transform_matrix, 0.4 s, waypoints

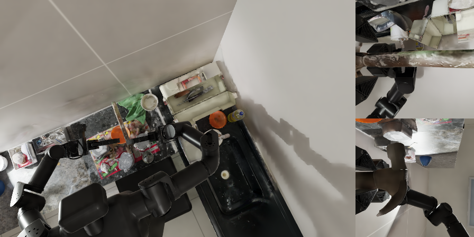R 280 -137 233, 18 98 -1, -5 2 100, 29. L 315 -76 235, -23 -97 -3, -9 -1 100, 54. Camera 134 -370 1490, 13 -5 -99, -39 -92 0
right matrix: -0.982 -0.051 0.183 0.280 0.183 0.021 0.983 -0.137 -0.054 0.998 -0.011 0.233; gripper: 0.029
left matrix: 0.969 -0.087 -0.231 0.315 -0.233 -0.005 -0.973 -0.076 0.083 0.996 -0.025 0.235; gripper: 0.054

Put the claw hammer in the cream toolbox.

right matrix: -0.957 0.055 0.286 0.290 0.291 0.131 0.948 -0.181 0.015 0.990 -0.142 0.231; gripper: 0.000
left matrix: 0.969 -0.087 -0.231 0.314 -0.232 -0.007 -0.973 -0.076 0.083 0.996 -0.027 0.235; gripper: 0.055
